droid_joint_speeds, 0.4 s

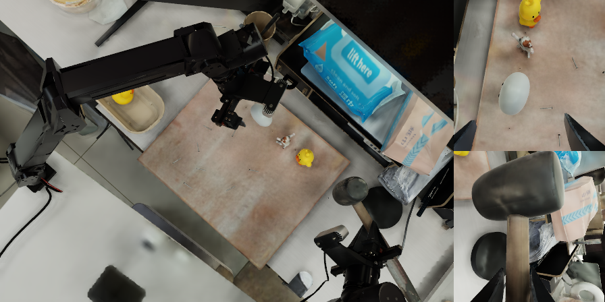R joints -21 70 37 0 -32 -89, 365 -344 147, 83 24 -50, 55 -21 81, 20. L joints -29 127 122 -65 20 45, 414 3 138, 8 -45 -89, -98 -20 2, 83. Camera 180 -122 1022, 14 11 -98, 64 -77 0

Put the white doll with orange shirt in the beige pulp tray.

[0.00, 0.00, 0.00, 0.00, 0.00, 0.00, 1.00, 0.00, -0.01, -0.02, 0.02, 0.02, -0.01, 0.02]
